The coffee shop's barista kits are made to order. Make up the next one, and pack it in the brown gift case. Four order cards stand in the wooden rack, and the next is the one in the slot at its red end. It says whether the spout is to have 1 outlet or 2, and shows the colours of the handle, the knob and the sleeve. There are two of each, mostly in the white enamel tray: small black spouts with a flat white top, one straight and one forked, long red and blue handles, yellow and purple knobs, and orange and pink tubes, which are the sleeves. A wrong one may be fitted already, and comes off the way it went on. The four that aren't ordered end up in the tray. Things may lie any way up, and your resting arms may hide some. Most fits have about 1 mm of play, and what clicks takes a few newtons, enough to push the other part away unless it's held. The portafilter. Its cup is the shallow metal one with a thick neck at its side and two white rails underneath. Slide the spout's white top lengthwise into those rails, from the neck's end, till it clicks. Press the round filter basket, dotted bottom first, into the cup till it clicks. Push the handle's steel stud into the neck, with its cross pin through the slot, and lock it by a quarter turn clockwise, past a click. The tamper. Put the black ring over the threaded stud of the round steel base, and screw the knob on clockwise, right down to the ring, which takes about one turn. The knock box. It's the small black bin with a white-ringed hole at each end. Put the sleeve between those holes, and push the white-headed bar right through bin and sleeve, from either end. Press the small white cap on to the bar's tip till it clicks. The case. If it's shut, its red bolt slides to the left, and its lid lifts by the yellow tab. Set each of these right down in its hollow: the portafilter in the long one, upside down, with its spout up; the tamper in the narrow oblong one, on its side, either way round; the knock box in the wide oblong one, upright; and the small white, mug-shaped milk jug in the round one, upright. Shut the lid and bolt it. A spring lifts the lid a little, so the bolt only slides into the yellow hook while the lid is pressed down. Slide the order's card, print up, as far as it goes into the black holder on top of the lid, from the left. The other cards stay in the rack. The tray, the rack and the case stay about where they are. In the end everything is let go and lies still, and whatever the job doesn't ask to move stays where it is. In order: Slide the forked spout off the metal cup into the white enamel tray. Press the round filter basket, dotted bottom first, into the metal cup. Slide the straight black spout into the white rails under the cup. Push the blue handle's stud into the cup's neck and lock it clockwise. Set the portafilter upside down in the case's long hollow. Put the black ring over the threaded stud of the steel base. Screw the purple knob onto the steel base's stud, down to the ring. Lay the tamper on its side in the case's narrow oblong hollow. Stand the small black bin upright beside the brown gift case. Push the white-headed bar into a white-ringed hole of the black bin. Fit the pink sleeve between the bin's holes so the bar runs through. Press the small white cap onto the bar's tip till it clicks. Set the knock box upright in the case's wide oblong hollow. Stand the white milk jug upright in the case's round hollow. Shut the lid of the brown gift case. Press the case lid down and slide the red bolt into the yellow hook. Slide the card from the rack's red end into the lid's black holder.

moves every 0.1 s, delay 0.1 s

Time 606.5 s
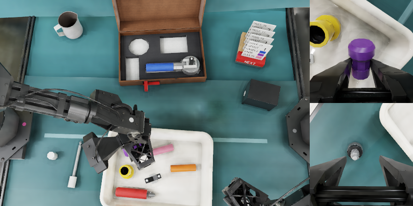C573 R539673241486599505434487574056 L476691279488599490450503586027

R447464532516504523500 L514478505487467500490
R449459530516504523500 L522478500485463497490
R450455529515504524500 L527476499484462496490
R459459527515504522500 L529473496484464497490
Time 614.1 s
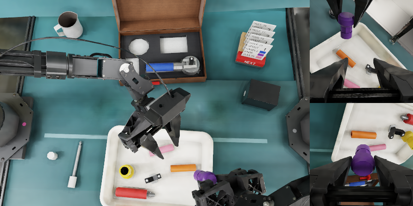C573 R524667254469591526411481459037 L501655270544560434429478433041

R524504489506465484490
R524504489505465484490
R524503488504464485490
R524503488503464485490
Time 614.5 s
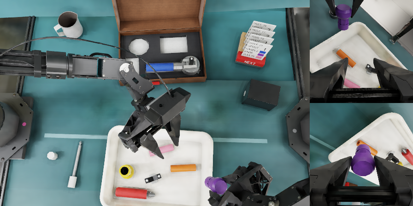C573 R531669250477595520436501423037 L501655270544560434429478433041

R525502488502463486490
R525502488501463486490
R525502488500463486490
R525502488500463487490
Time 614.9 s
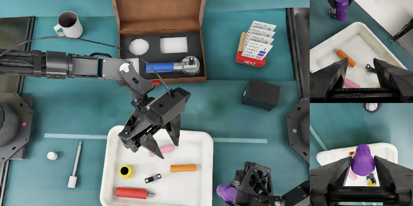C573 R538670246485598513480510403037 L501655270544560434429478433041

R526502488499462488490
R526501488498462488490
R527508492498464487490
R529515495499465485490
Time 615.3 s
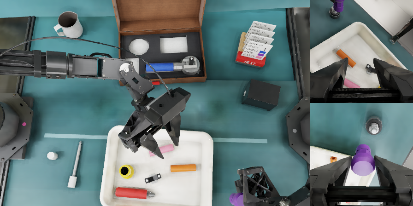C573 R545671243495600507528508404037 L501655270544560434429478433041

R522518495499473489490
R515519495498482493490
R507515494498491497490
R503510494498495500490
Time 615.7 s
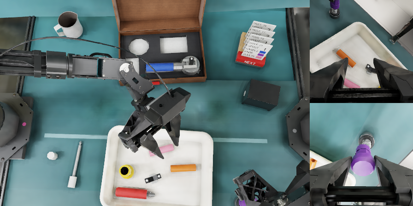C573 R549676241501600503551503414037 L501655270544560434429478433041

R503506497
R505505498
R505503499
R506503499
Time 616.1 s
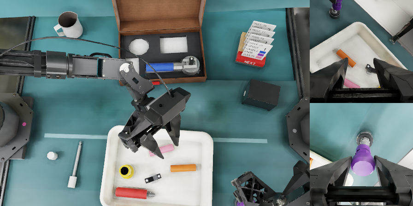C573 R548676240499600502552502414037 L501655270544560434429478433041

R506503500501498498490
R506503500501498498490
R505503500
R503502500
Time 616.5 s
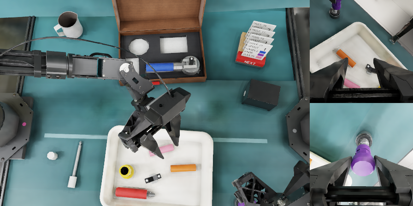C573 R549677240500600502553502415037 L501655270544560434429478433041

R501502500
hold
hold
hold
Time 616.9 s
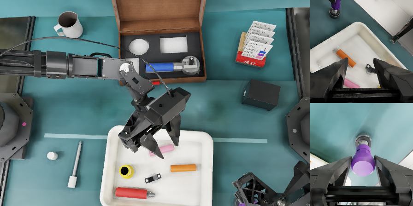C573 R550677240501600503553502415037 L501655270544560434429478433041

hold
R501502501500500499490
R501504501501500498490
R501504501
R499504501500501500490
R499504500
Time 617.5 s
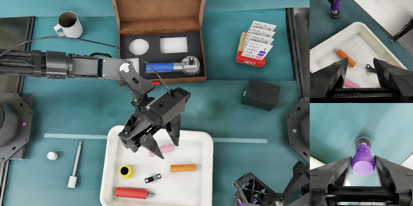C573 R550679240502600504554502416037 L501655270544560434429478433041

R498504500
R499504500
R499504500
R498503500
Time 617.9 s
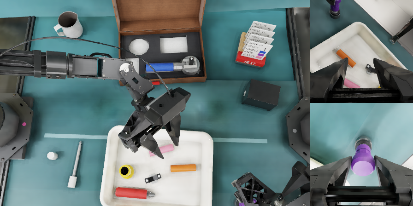C573 R550680240502600504554502416037 L501655270544560434429478433041

R498502499
R498500499
R497499499
R497499499
R498500499
R498500499
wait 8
R499499500
R498499499
R497499498
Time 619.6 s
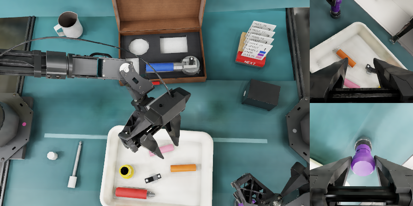C573 R550680240502600503553502415037 L501655270544560434429478433041

R497498498
R497498498500500501490
R497498499
R497497499
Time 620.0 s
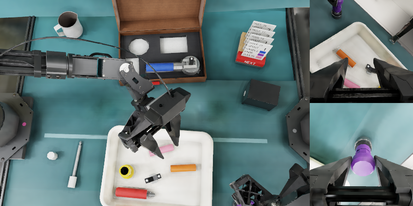C573 R549680239502600503553502415037 L501655270544560434429478433041

R498497500
R499497500
R500498500
R501499501
R502500502
R501500501
hold
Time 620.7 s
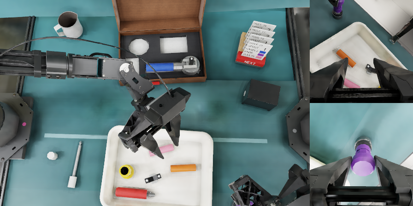C573 R548680239501600503553502415037 L501655270544560434429478433041

R501500502
R501500502
R501500502
R502500501
R502500501
R502500501
R502500501
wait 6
R499500500
R498500499
R497499499
R497499498
R496499498
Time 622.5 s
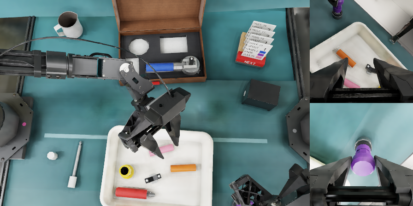C573 R549680239502600503553502415037 L501655270544560434429478433041

R494498497
R493498496
R493498495
R493498496
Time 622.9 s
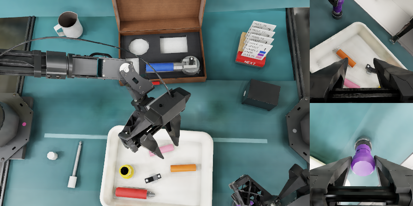C573 R548680239502600504553502415037 L501655270544560434429478433041

R494498496
R495499497
R495499497
R496501498
R497501498
R498502499
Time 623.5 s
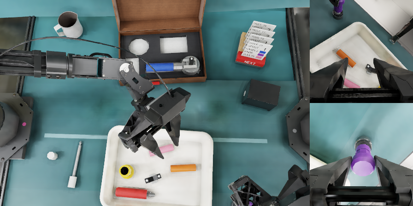C573 R548680239502600504553502415037 L501655270544560434429478433041

R497502499
R497502499
R498502499
R498501499
R498501499
R498501499
R498500499
